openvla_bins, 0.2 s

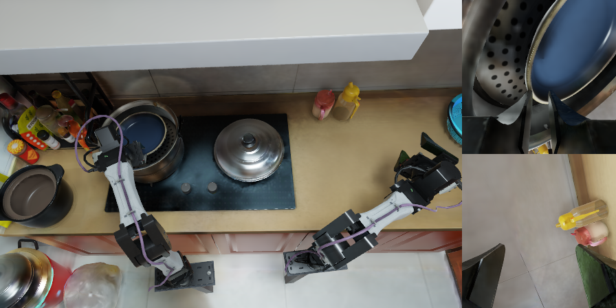R 576 -26 951, 47 -62 63, -26 59 77, 86. L -312 -5 1065, -10 -6 99, -24 -97 -9, 19. Camera 1152, -5 -45 -89

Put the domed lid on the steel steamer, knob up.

128 128 128 128 128 128 255 129 124 103 135 126 130 58
